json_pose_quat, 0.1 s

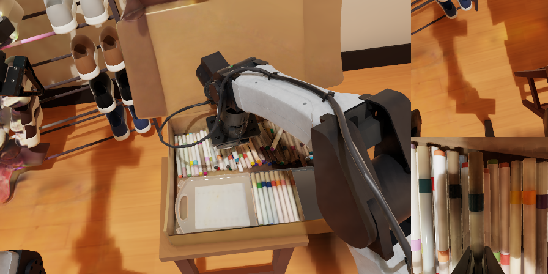R 375 -14 52, 25 11 -96, 39 -92 -1, 10. L 279 361 279, 47 3 -88, 4 -100 -1, 98. Camera -35 -98 589, 60 21 -77, 20 -97 -11
{"right": {"position": [0.375, -0.014, 0.052], "rotation": [0.031, -0.971, -0.198, -0.133], "gripper": 0.010}, "left": {"position": [0.279, 0.361, 0.279], "rotation": [0.009, -0.970, -0.018, -0.242], "gripper": 0.098}}

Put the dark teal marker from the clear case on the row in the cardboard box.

{"right": {"position": [0.379, -0.009, 0.036], "rotation": [0.030, -0.969, -0.197, -0.144], "gripper": 0.005}}
